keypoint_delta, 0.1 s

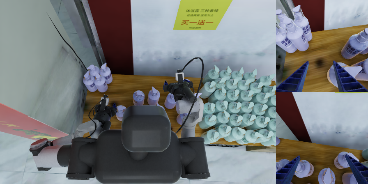R 223 1120 480, -13 60 79, 99 1 15, 103. L -175 1231 372, 15 61 78, 98 1 -20, 57. Camera 1474, 0 94 34, 100 0 0

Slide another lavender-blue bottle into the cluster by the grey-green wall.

L499502470524500483520501503
